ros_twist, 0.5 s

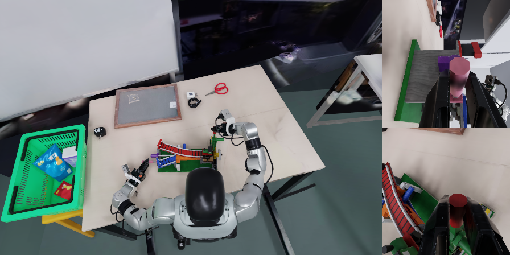R 397 -60 151, 37 68 -63, 56 -71 -44, 15. L 265 268 73, 88 -47 0, -1 -2 100, 14. Camera -153 31 1095, 51 2 -86, -1 -100 -2

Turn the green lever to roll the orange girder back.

right_twist: {linear: {x: 0.000, y: -0.001, z: 0.000}, angular: {x: 0.00, y: 0.00, z: 0.00}}
right_gripper: {position: 0.013}
left_twist: {linear: {x: 0.000, y: -0.006, z: 0.000}, angular: {x: 0.00, y: 0.00, z: 0.01}}
left_gripper: {position: 0.000}
